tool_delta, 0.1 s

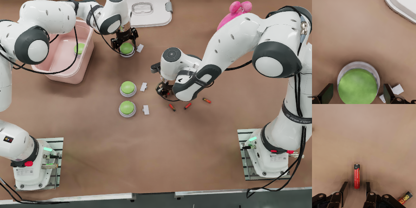R 57 1180 552, 0 100 0, 91 0 41, 31. L -168 1160 821, 1 100 -1, 84 0 54, 84. Camera 1195, -1 92 39, 100 1 0

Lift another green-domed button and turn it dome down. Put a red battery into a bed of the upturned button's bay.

R501500499500500500500 L499499500500500500501
